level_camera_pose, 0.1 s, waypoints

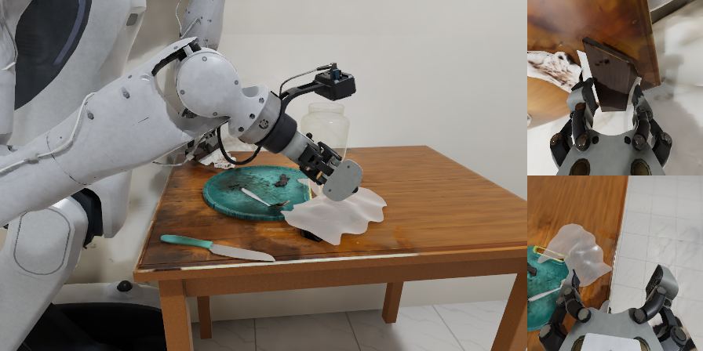R 117 202 496, 78 59 20, 25 0 -97, 121. L -194 326 1021, 0 100 0, -93 0 37, 62. Camera 364, 0 38 92, 100 0 0
R529551374578559520525500403121 L452582505500600500407500537062

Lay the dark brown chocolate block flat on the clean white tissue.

L452583505500600500407500537021
